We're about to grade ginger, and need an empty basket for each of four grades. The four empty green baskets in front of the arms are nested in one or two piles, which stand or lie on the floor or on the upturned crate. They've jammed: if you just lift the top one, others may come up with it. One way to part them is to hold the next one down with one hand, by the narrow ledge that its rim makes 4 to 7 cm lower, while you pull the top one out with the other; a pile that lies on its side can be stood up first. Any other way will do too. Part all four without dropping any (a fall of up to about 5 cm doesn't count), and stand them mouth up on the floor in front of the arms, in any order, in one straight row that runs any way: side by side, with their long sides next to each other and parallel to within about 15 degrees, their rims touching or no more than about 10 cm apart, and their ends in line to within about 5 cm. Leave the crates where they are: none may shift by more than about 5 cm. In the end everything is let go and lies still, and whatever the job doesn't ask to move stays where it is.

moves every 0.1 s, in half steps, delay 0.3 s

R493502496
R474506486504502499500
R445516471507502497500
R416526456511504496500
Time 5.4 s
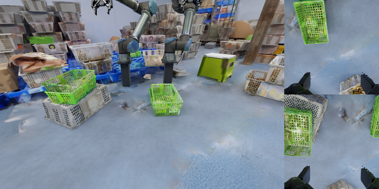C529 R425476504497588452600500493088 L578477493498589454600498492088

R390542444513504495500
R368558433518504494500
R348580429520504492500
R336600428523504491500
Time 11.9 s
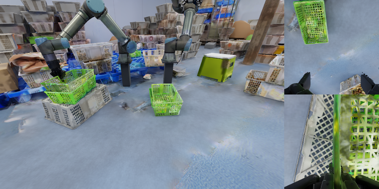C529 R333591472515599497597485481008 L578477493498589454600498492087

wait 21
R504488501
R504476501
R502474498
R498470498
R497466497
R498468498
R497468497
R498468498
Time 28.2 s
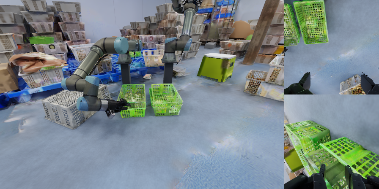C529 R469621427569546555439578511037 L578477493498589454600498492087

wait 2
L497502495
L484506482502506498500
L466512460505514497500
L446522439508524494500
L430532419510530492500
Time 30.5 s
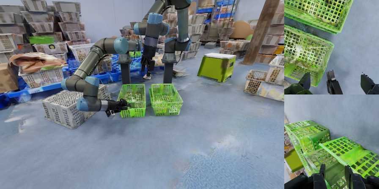C529 R469622427569546555439578512037 L494574432481598502528507404087

L459632517507526504500
L472598516503520503500
L483560511502512502500
L493526505
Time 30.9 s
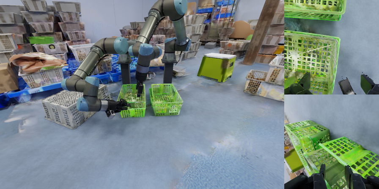C529 R469622427569546555439578512037 L484605434480597512506514401087

L498506502
hold
hold
hold
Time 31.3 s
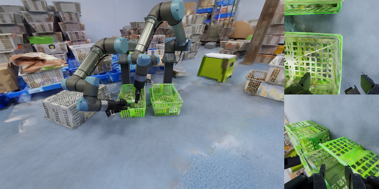C529 R469622427569546555439578512037 L482612435479597514501515401087

L503506495502496500465
L509512490502494500465
L510522492502494500466
L506526499500498500483
L502528502
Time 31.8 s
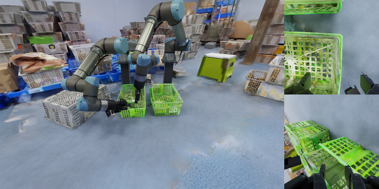C529 R469622427569546555439578512037 L482613435479597514503515401069

L501528504
L501528504
L501528506
R505504503500498502463 L503528507
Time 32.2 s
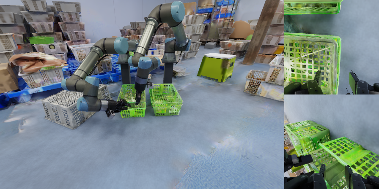C529 R469622427569546555439578512037 L483617435479597514503515401052

R511506505500498502463 L501530506
R515506507502498502464 L501528504
R514502503500498500480 L501528504
R510498500500498500495 L502518502
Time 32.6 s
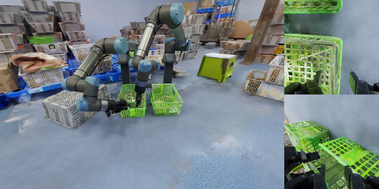C529 R470623428569546556438578512020 L483622435479597514503515401052

R510500500 L500510502500500500460
R513504505 L500502500500500500460
R514508509500498500500 L500502500500500500460
R514506509 L502502500500500500466
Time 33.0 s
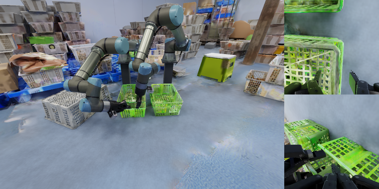C529 R472623429568546557438578511000 L483625436479597514503515401051

R508498502 L502502500500500500482
R505496503 L502502500500500500490
R503494505 L502502500500500500493
R505496507 L502502500500500500493
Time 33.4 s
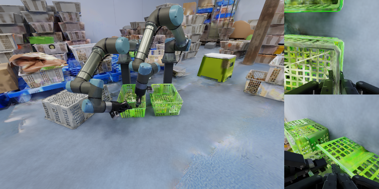C529 R474626431568546557438578511000 L482625436478597514503515401007

R503496505 L502502500500500500493
R501494504
R501494504
R501494504
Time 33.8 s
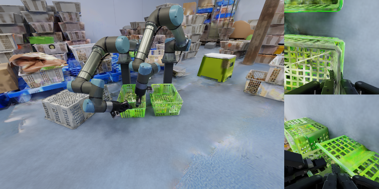C529 R474626432568546557438578511000 L482625436478597514503515401007

R499494504
R499494504
R498494502
R498496502
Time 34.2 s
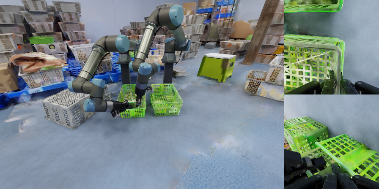C529 R475626434568546557438578511000 L482625436478597514503515401007

R498498502
R500500502
R500502502
R500504502
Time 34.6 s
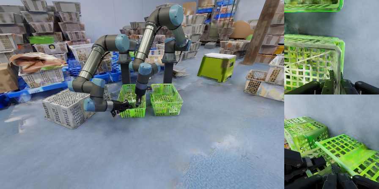C529 R474627434568546557438578511000 L482625436478597514503515401007

R500504502
R500506502
R500506502
R500506502
R500506502
R500506502
R500506502
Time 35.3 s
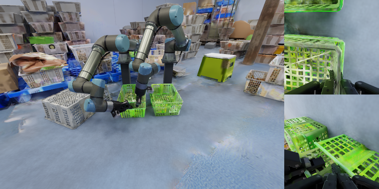C529 R475627434568546557438578511000 L483626436478597514503515401007

R500506502
R500506502
R500506502
R500506502
R500506502
R500506502
R500506502
R500506502
R500506502
R500506502
R500506502
R500506502 L500498500
R500506502 L500496500
R500506502 L500494500
R500506502 L500492500
R500506502 L500488500
R498506502 L500486500
R498506502 L500486500
R498506502 L497484495
R498506502 L495482495
R498504502 L495480493
R498504502 L495480493
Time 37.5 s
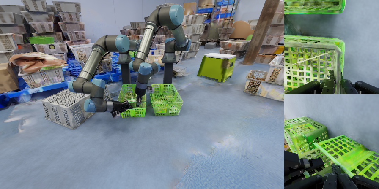C529 R475627434568546557438578511000 L483625437479597515503516401007

R498504502 L495478493
R498504502 L495478493
R497504503 L495476493
R497504503 L495478495
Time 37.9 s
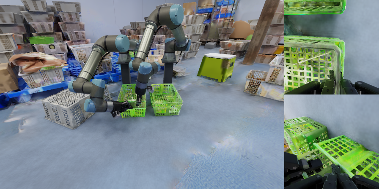C529 R475627434568546557438578511000 L483624437479597515503516401007

R497504503 L495476495
R497504503 L495478497
R497504503 L496480499
R497504503 L496476499
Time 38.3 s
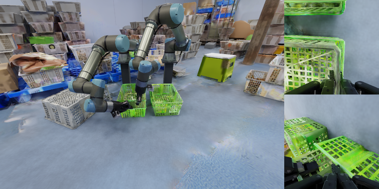C529 R475627434568546557438578511000 L483621436479597514503515401007

R498504502 L496470499
R498504502 L496478499
R498504502 L494486499
R500504502 L494494499
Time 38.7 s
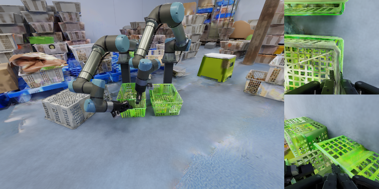C529 R475628434568546557438578511000 L483618437479597514503515401007

R498504502 L496494499
R498504502 L496494499
R498504502 L496494499
R498504502 L496494499
R498504502 L497496497
R498504502 L498496498
R498504502
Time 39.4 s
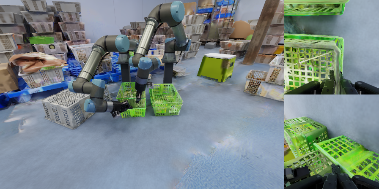C529 R475628434568546557438578511000 L483617437479597514503515401007

R498504502
R498504502
R498504502
R495500495 L500492500
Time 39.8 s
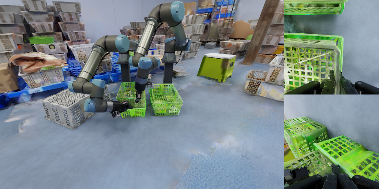C529 R475628434568546557438578511000 L483617436478597514503515401007

R490496490 L500482500
R487492485 L500476498502498500493
R486488482 L500476500
R488488481 L500476498504500501493
R488488481 L498474498
R491486486 L501474496
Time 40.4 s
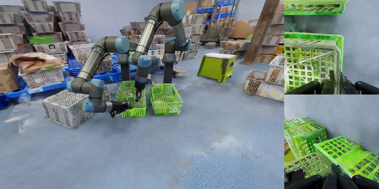C529 R473626432568546557438578511000 L483613436478596515504516401007

R492482490 L500474498502498502493
R495478495 L500474498
R497472495 L500476498
R499468496 L501476496
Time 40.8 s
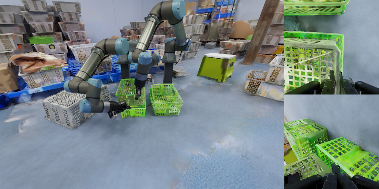C529 R471624429568546557438578511000 L482608436478596516503517402007

R498468498 L501474496502500502493
R498470498 L501474496
R498470498 L500474498
R498468498 L498476498502500500493
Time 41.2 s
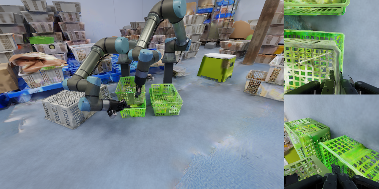C529 R471620429568546557438578511000 L482604436477596517504518402007

R498468498 L498474498
R498478498 L500482498
R498488498 L500488498
R498492498 L500494498
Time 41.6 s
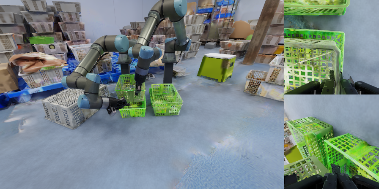C529 R471616429568546557438578511000 L482599436476595518504520402007

R498492498 L500494498
R500494498 L500494498
L500494498
L500494498502500502493
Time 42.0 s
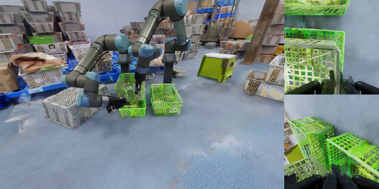C529 R471615429568546557438578511000 L482598436476595518504520402007

L500494498
L500494498
hold
hold
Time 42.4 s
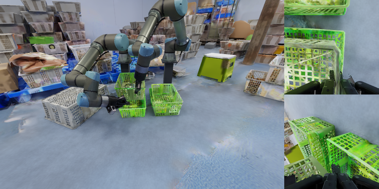C529 R471614429568546557438578511000 L482596435475595519504521402007

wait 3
L537478492
L626422477
L735358475498502500493
L684390486
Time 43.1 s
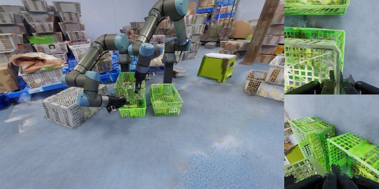C529 R471614429568546557438578511000 L483595435475595519504521402007

L699386510
L700390533500502502493
L674404529
L593448523
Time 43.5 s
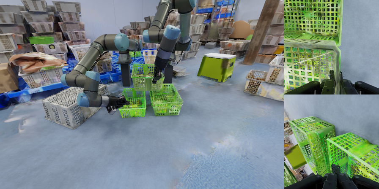C529 R471614429568546557438578511000 L516575432475595519502520402007

L532486511
L525490508
hold
hold
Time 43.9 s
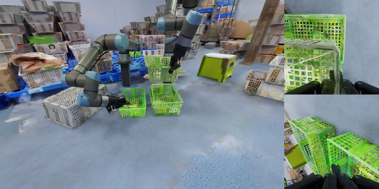C529 R471614429568546557438578511000 L543560437474595518502519402007

hold
L514510491
L561530465498500500493
L632558434497498497493
L706590413
L770618413497500497493
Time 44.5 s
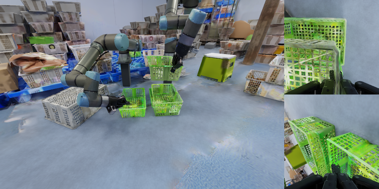C529 R471614429568546557438578511000 L546562435474595518502519402007

L690586449
L716600469497500497493
L767626489
L739610495
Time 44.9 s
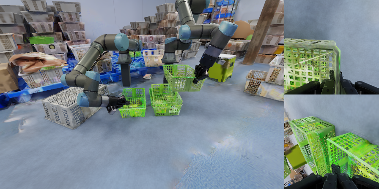C529 R471614429568546557438578511000 L587580420476596515502516401007

L732614526
L756630556
L726614553
L691606572
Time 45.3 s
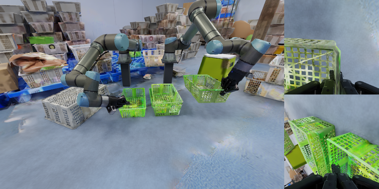C529 R471614429568546557438578511000 L625597419476596514502515401007

L681604586500502502493
L709620609
L622576575
L551534536
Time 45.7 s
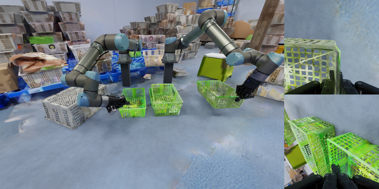C529 R471614429568546557438578511000 L669620432476596514502515401007

L512510509
hold
hold
L500502502
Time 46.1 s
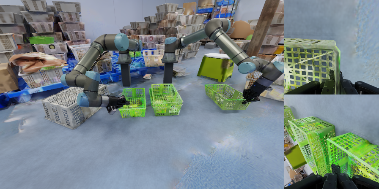C529 R471614429568546557438578511000 L685629441476596514502515401007

L500502502
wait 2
L500508502
L500516502
L500518502
L500518502
L500516500
L500518500
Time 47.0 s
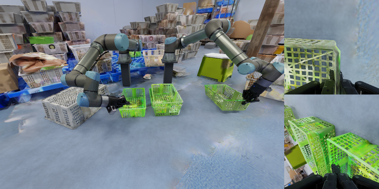C529 R471614429568546557438578511000 L684632442476596514502515401007

L502516498
L502516498
L500510498500500500532
L500504500500500500532
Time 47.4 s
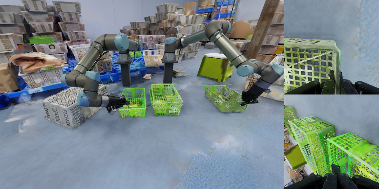C529 R471614429568546557438578511000 L684635442476596514502515401007

L500500500500500500532
L500500500500500500520
L500500500500500500507
hold
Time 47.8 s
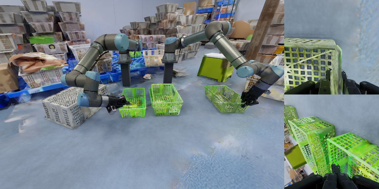C529 R471614429568546557438578511000 L685636441476596514502515401033

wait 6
L502490498
L505480497
L507472495
L510468494
L510468494
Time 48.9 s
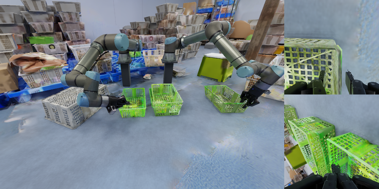C529 R471614429568546557438578511000 L685635442475596515502515401039

L510468494
L510466494
L510468494
L510468492
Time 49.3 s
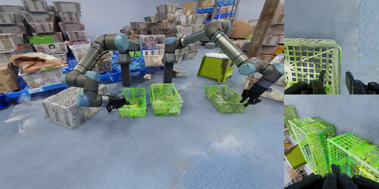C529 R471614429568546557438578511000 L686630441475596515502515401039

L510468492
L510466494
L510466494
L507478495
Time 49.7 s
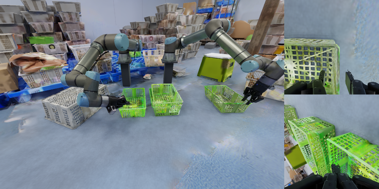C529 R471614429568546557438578511000 L687626440475596515502515401039

L505488497
L502494498
L502494498
L502494498
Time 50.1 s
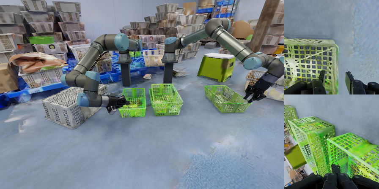C529 R471614429568546557438578511000 L688622440475596514502515401039

L502494498
L500496498
hold
hold
hold
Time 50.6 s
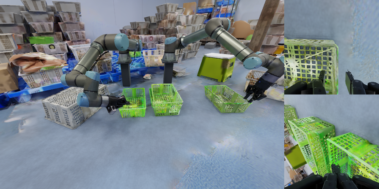C529 R471614429568546557438578511000 L688622439476596514502515401039

R539508492
R640528478499500504500
R766552474497502503500
R710544488
R731540505500504498500
R737536521503504497500
